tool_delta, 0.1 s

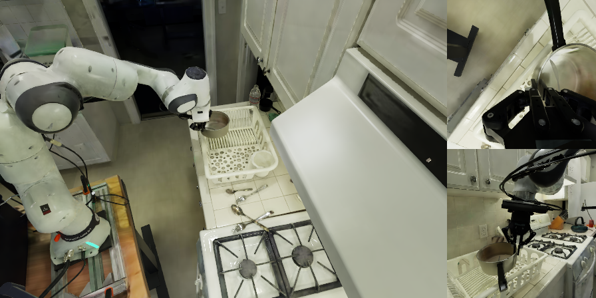R -100 767 763, -2 98 21, 61 -15 78, 7. Camera 966, 0 77 64, 100 0 0

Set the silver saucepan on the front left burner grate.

R471463485500500500493
